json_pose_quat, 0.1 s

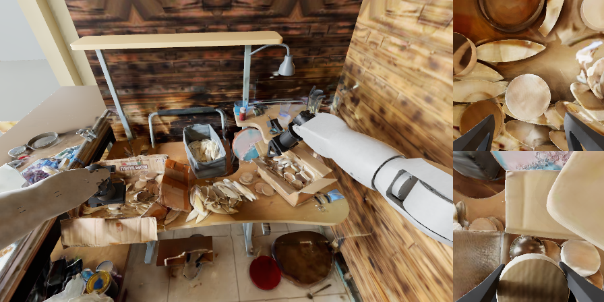R 861 -127 138, 31 38 -87, 61 -78 -12, 47. L 671 485 68, 33 19 -93, 22 -97 -12, 62. Base. Camera 154 58 733, 77 1 -64, 0 -100 -1
{"right": {"position": [0.861, -0.127, 0.138], "rotation": [0.137, -0.919, -0.303, -0.214], "gripper": 0.047}, "left": {"position": [0.671, 0.485, 0.068], "rotation": [0.078, -0.976, -0.100, -0.177], "gripper": 0.062}, "base": [0.000, 0.000, 0.000]}

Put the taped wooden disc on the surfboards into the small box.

{"right": {"position": [0.859, -0.130, 0.135], "rotation": [0.137, -0.919, -0.302, -0.212], "gripper": 0.040}, "left": {"position": [0.671, 0.484, 0.069], "rotation": [0.078, -0.976, -0.100, -0.178], "gripper": 0.063}}
